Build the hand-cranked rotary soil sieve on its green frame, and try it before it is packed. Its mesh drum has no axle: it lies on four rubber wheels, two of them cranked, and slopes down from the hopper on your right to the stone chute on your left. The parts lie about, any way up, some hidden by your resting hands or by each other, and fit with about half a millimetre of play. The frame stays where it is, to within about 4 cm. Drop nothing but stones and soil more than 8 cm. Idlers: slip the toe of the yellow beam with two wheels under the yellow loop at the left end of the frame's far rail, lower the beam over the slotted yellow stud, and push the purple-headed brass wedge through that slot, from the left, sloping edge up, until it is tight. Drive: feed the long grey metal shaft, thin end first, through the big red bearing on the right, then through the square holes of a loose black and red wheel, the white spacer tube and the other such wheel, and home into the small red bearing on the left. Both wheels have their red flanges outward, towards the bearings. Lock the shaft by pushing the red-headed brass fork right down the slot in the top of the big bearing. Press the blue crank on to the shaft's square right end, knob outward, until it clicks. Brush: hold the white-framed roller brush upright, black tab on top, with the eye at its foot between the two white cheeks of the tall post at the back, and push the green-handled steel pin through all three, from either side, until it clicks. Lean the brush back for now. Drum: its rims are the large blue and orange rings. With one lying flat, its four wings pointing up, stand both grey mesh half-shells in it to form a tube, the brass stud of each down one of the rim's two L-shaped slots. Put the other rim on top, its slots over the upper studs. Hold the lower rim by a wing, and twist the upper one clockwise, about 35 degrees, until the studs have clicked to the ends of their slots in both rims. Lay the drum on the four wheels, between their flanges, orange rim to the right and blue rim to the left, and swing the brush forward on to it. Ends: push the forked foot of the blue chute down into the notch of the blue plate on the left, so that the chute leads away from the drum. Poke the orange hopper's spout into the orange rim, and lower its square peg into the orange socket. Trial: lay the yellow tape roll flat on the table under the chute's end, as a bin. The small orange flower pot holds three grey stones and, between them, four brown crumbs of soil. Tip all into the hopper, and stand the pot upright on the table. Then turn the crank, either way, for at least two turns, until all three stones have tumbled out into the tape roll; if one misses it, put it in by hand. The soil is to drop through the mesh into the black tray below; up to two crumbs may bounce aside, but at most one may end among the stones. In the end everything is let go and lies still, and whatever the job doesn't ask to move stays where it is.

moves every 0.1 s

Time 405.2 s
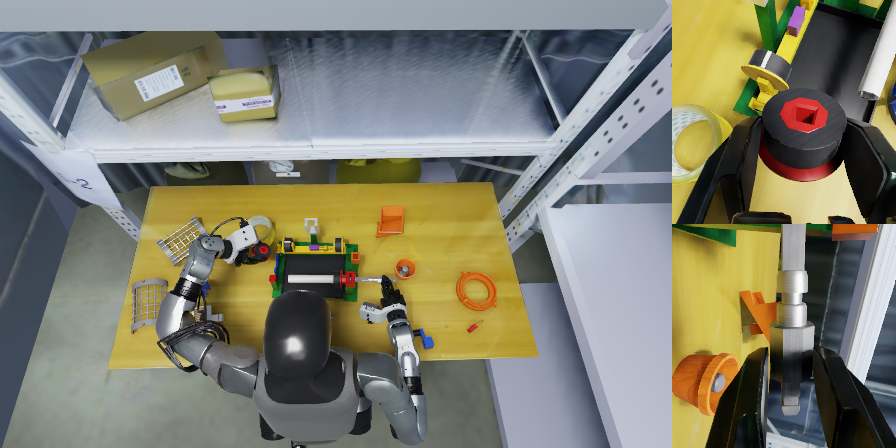C562 R537748339483528594491404527022e547736248 L455738353567570525533503406044e415710297

L515506508499504525490
L514505507501504524490
L512504507502504524490
L512503507503505524490
L510502506505505523490
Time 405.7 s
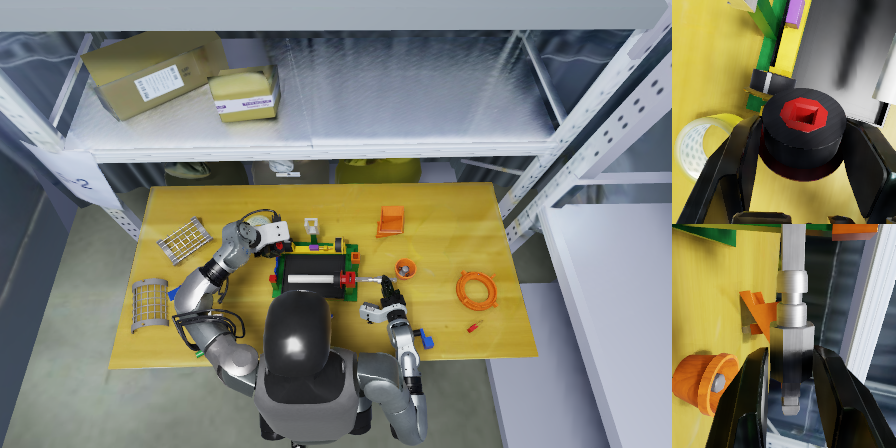C562 R537748339483528594491404527022e547736248 L465737357539590521519515403044e426704310

L508503505506505523490
L508502503507505523490
L509501503507506522490
L507501501508506522490
L506501500508507522490
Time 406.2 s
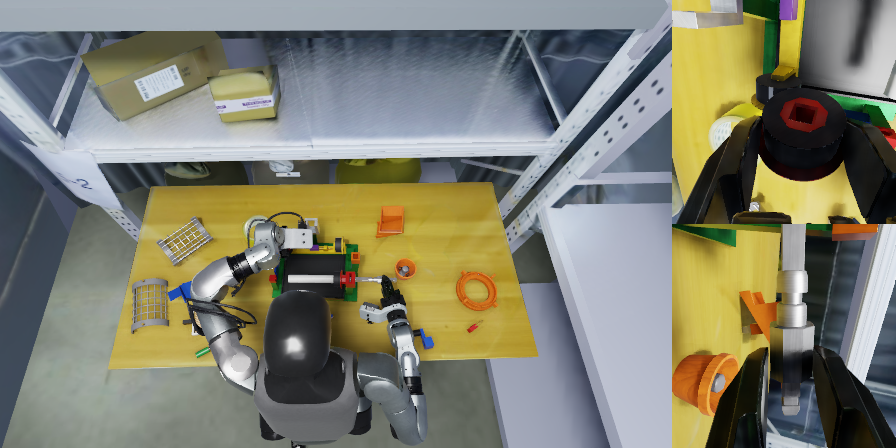C562 R537748339483528594491404527022e547736248 L471738357511596526501526404044e435698316

L502503493504507522490
L498505486501506522490
L489508478493501516490
L484510475489497511490
L485508479489496506490
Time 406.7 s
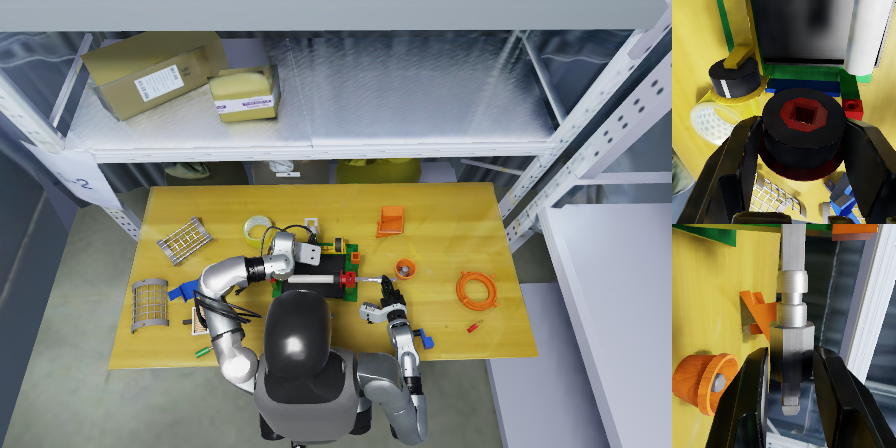C562 R537748339483528594491404527022e547736248 L469741348490598517490516402044e440694318

L488506482491496504490e498488497
L489504485492496503490e499487497
L490505486492496502490
L491506489493496502490
L493503493495497502490
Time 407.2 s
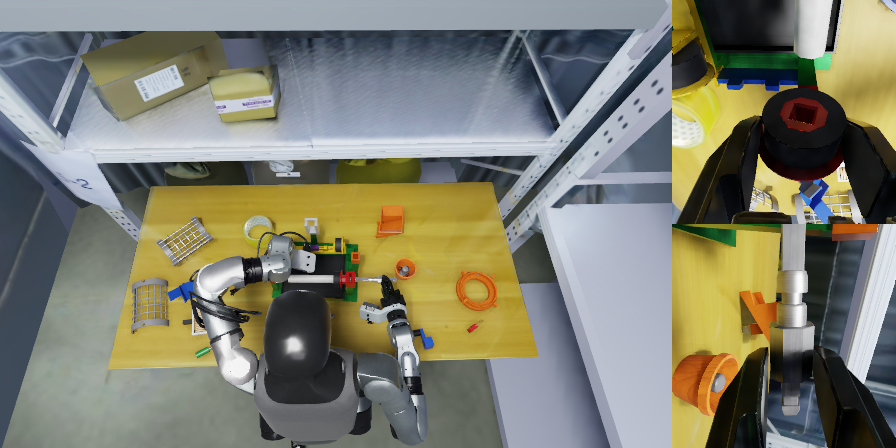C562 R537748339483528594491404527022e547736248 L465743341486599504494503400044e439691317

L494502493496498502490
L496501496498498501490
L498502499e502493499
L499504502e503494500
L499505502
